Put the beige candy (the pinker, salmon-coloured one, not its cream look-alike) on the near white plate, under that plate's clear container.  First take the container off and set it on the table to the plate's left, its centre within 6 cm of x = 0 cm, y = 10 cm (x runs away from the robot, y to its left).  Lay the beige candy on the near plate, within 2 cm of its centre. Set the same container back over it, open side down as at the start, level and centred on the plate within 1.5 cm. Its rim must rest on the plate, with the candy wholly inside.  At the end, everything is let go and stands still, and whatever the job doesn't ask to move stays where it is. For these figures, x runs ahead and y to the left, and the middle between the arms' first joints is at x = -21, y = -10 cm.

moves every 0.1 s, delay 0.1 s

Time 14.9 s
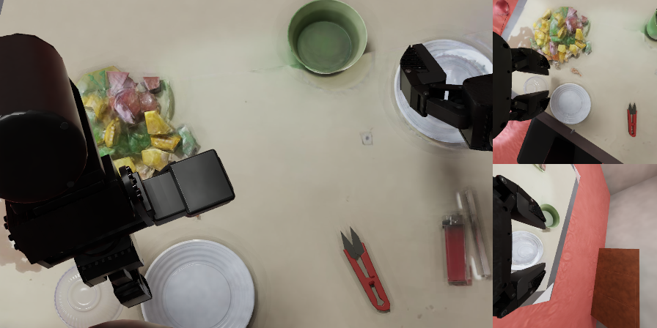C576 R557688336486558580599500517082e573649203 L471708277502600498534498406037e409616260

L527498535503533501500e534449548
L520498532503530502500e533453538
L509499522502519503500
L503500515501511502500
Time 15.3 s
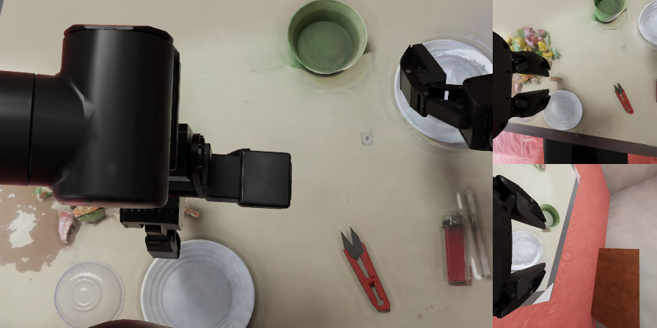C576 R557688336486558580599500517082e573649203 L482707289502600500493500400033e420600277

L501501506500505501500
L499500504
hold
hold
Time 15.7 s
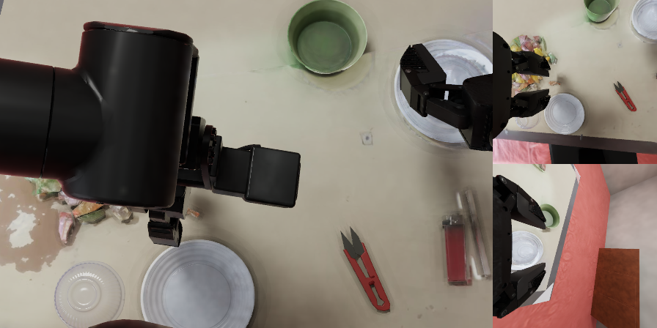C576 R557688336486558580599500517082e573649203 L482707291500600500487500401032e423597279

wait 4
L500506500
L501512500
L501519497
L501523496
L501519496
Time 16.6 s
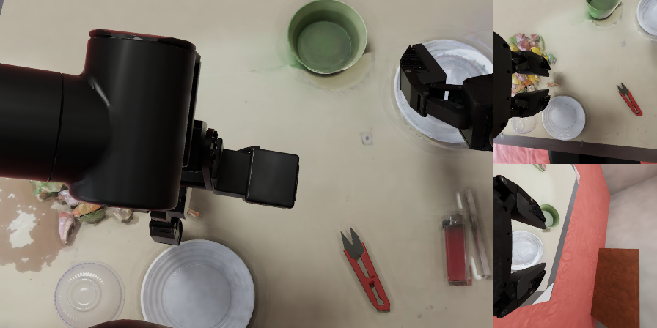C576 R557688336486558580599500517082e573649203 L482712292500600501487501401032e424599279

L501513497
L501507498500500500468
L501503498500500500468
L501501497499500500477
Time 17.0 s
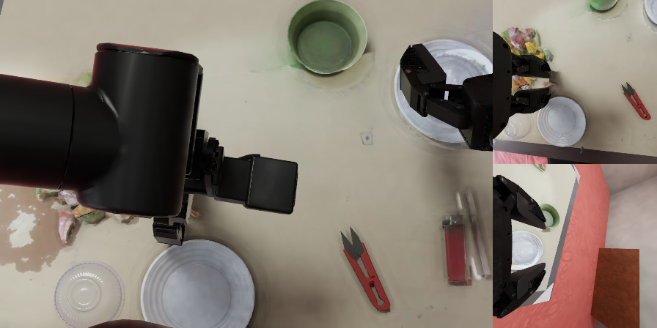C576 R557688336486558580599500517082e573649203 L482717292500600501487501401017e426602278

L501501498499500500491
L500501498499500499491
L500501498500500499491
L500501498
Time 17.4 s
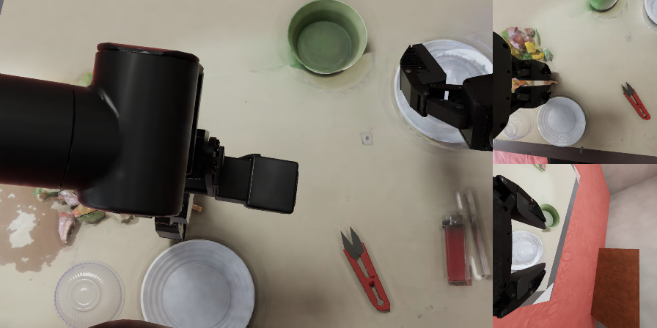C576 R557688336486558580599500517082e573649203 L482717292500600500487500401011e426602278

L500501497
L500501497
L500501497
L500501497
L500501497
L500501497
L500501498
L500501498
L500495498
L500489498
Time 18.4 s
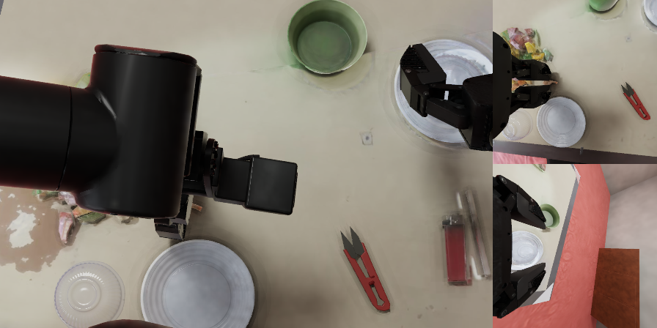C576 R557688336486558580599500517082e573649203 L482717292500600501487501401011e425601278

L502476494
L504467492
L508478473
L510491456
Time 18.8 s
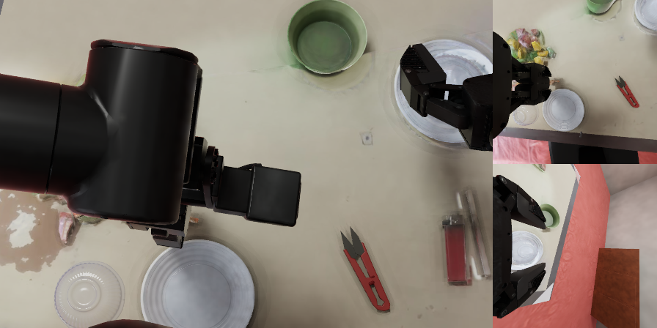C576 R557688336486558580599500517082e573649203 L483709287500600501487501401000e423601278

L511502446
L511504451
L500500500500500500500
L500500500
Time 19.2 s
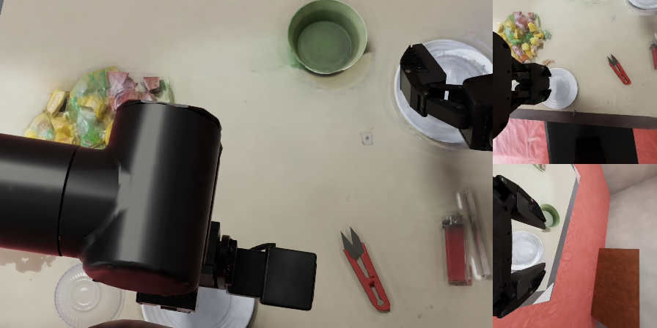C576 R557688336486558580599500517082e573649203 L486709269500600499486499401000e423611273

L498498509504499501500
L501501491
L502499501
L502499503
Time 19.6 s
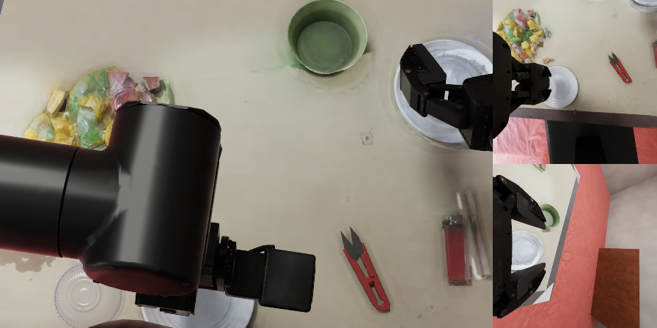C576 R557688336486558580599500517082e573649203 L485709270499600500487500401000e423612272

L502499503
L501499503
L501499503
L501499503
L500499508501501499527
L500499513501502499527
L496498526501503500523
